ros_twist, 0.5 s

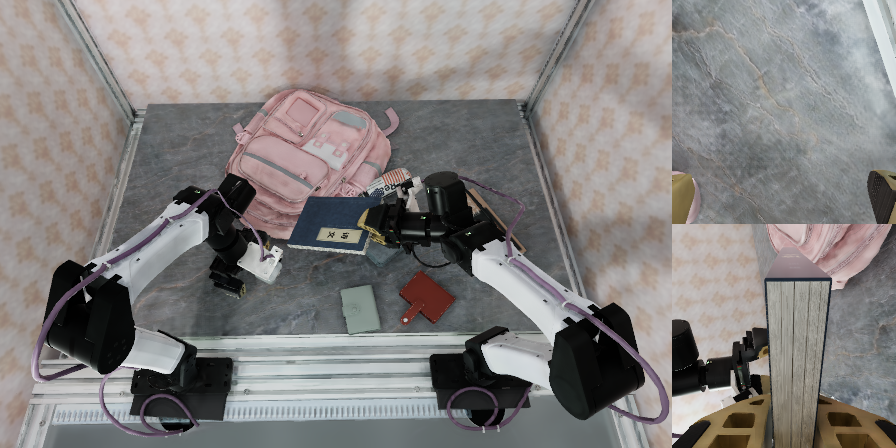R 247 -68 196, 28 86 -43, -15 -41 -90, 14. L 195 164 100, -8 -22 -97, -91 41 -2, 85. Camera -176 -11 957, 49 0 -87, -2 -100 -1

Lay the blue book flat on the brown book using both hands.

right_twist: {linear: {x: 0.015, y: -0.141, z: 0.017}, angular: {x: 0.01, y: -0.04, z: -0.33}}
right_gripper: {position: 0.000}
left_twist: {linear: {x: -0.023, y: -0.102, z: 0.004}, angular: {x: 0.05, y: -0.08, z: -0.39}}
left_gripper: {position: 0.097}
